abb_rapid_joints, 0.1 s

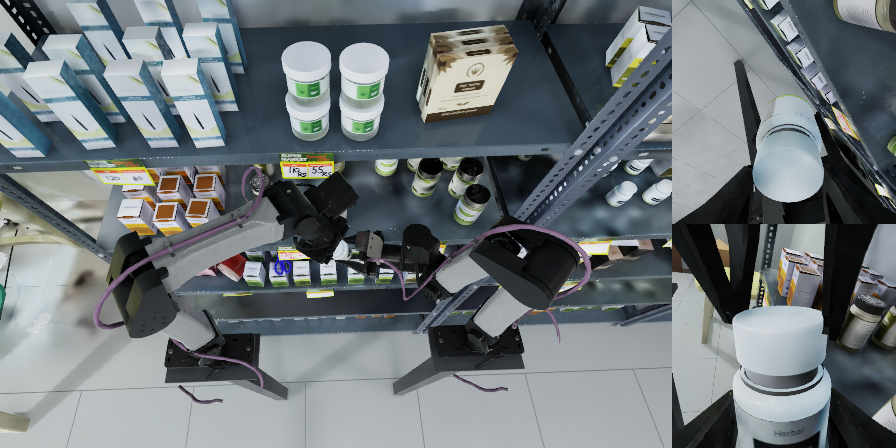R joints 44 93 14 68 -31 -19, 194 -2 123, 25 95 -18, 95 -20 23, 45. L joints -57 89 77 -59 1 -111, 186 21 174, 16 -27 -95, 79 -54 29, 38. Camera -158 25 905, 48 -2 -88, -4 -100 0
T_ROB_R: MoveAbsJ [44.1,93.4,14.0,67.6,-31.2,-19.3], vmax, fine, tool0;
T_ROB_R: g_MoveTo 45.5;
T_ROB_L: MoveAbsJ [-56.9,88.9,76.7,-59.2,1.0,-111.5], vmax, fine, tool0;
T_ROB_L: g_MoveTo 37.8;

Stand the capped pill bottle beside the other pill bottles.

T_ROB_R: MoveAbsJ [44.4,93.1,14.0,67.6,-30.6,-19.1], vmax, fine, tool0;
T_ROB_R: g_MoveTo 31.6;
T_ROB_L: MoveAbsJ [-56.9,88.9,77.1,-59.5,0.9,-111.5], vmax, fine, tool0;
T_ROB_L: g_MoveTo 24.2;
